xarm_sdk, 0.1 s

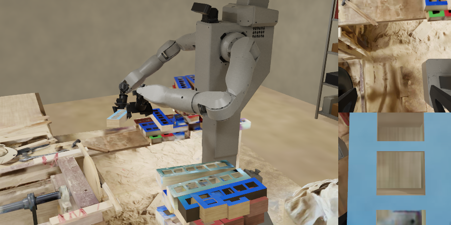R 479 -546 937, 25 52 -82, 90 -44 0, 80. L 502 -5 1137, 2 -63 -78, -100 0 -2, 89. Camera 955 1766 1819, -32 -88 -34, -94 34 0
right.set_servo_cartesian([479.1, -545.9, 936.6, -179.7, -35.3, 63.6])
right.set_gripper_position(753)
left.set_servo_cartesian([502.4, -5.1, 1137.1, -178.4, -38.9, -90.7])
left.set_gripper_position(844)

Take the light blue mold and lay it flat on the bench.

right.set_servo_cartesian([475.1, -575.0, 911.0, -179.2, -36.2, 60.8])
right.set_gripper_position(599)
left.set_servo_cartesian([502.8, -5.3, 1138.0, -178.8, -38.5, -90.1])
left.set_gripper_position(850)
